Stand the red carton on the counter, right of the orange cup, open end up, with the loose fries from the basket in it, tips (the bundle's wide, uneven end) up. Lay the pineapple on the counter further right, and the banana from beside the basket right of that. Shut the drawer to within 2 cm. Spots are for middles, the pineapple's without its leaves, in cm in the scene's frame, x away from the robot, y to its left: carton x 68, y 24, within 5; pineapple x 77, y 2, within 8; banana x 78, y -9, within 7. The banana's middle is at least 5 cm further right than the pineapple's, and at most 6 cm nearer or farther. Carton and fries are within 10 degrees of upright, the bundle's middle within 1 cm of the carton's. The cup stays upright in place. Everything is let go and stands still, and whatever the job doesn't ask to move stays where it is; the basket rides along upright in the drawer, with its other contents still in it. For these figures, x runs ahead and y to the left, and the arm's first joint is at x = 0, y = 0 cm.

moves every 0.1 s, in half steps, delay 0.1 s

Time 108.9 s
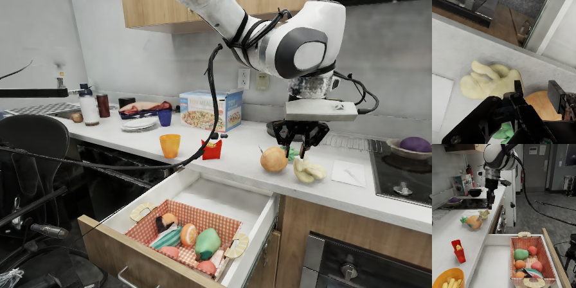C521 R554568392500598521401498512036e457471315

R416500430497508497500
R409502425495510498500
R424500438497508497500
R419502438497508497500
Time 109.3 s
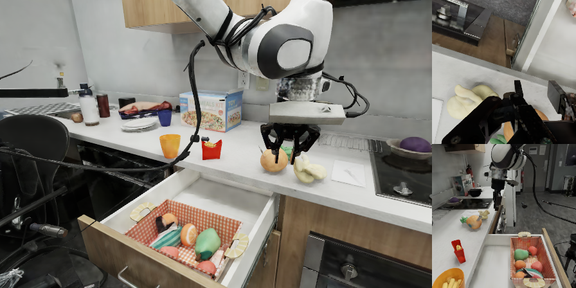C521 R545568384500598518401497516036e450465311

R416504435497508497500
R408508427497510497500
R423506440498508496500
R420506439498508495500
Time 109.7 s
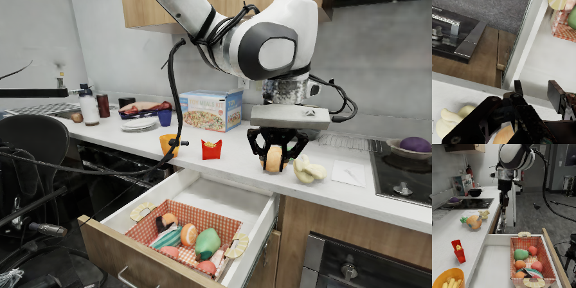C521 R536570376499599515402496521036e443460306

R417510438496508495500
R408514432496510495500
R424510444498508496500
R422512443498508496500
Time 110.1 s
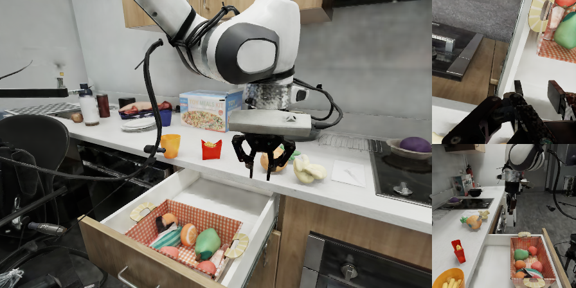C521 R527571369499599511403496525036e437456302

R418514440498508496500
R409518434496508495500
R425514446498506495500
R423514445498506495500
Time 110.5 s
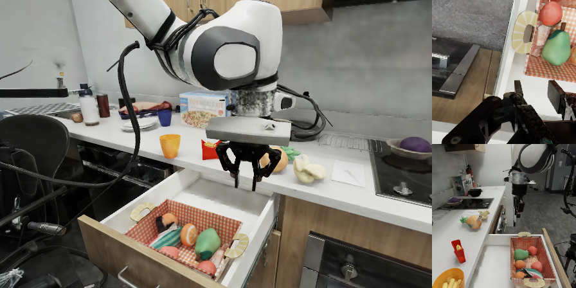C521 R517574362499600508404496529036e431454298

R419516442498508496500
R410520435497510497500
R426516448498506496500
R423516447499506494500
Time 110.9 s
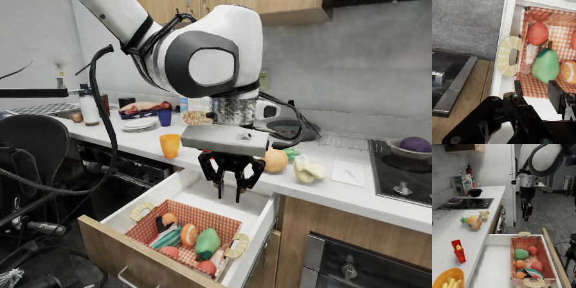C521 R508577355498600505406496533036e425452293

R420518444499508494500
R410522437498508495500
R424516449498506496500
R422516449498506496500
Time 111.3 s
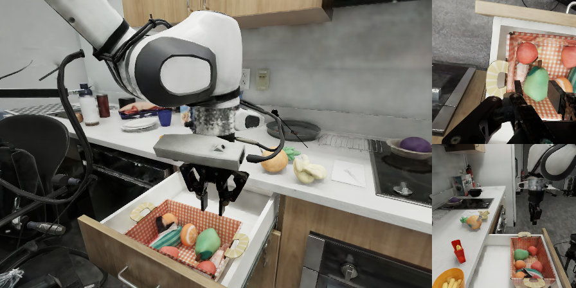C521 R498580348497600502407496537036e418451288

R421518446498508495500
R411522439498508495500
R427518450499506494500
R426522448499506494500
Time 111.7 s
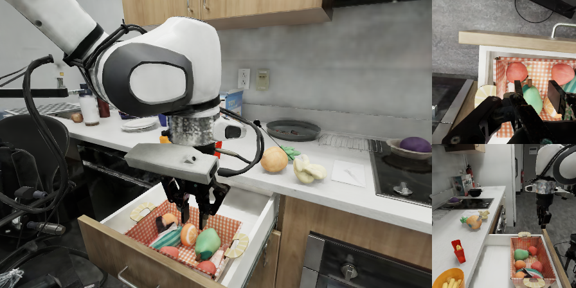C521 R489582342496600499409496541036e412450285

R424530444498508495500
R419538438496510495500
R436532450498508495500
R451548454497506493500
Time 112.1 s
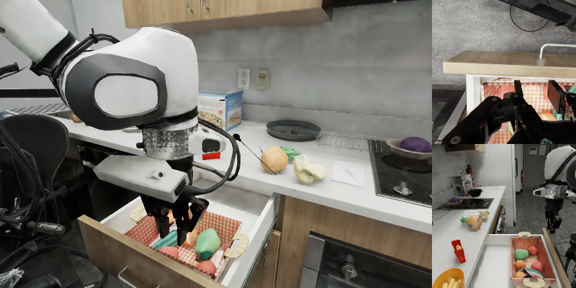C521 R480586336494600497411496545036e407451281

R461564456497508493500
R466574458496508495500
R474580466496506495500
R482580475498504496500
